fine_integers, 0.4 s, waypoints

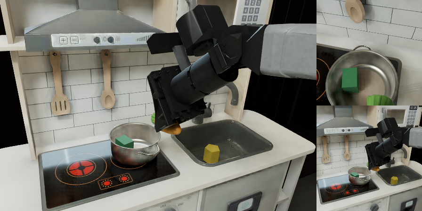R 383 80 172, 75 18 -64, 22 -98 -1, 35. Camera -21 300 421, 82 -40 -41, -42 -90 5
38313,8004,17233,-27409,-3005,-12782,3528

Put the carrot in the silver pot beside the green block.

45575,9448,16150,-23370,-4326,-16732,735
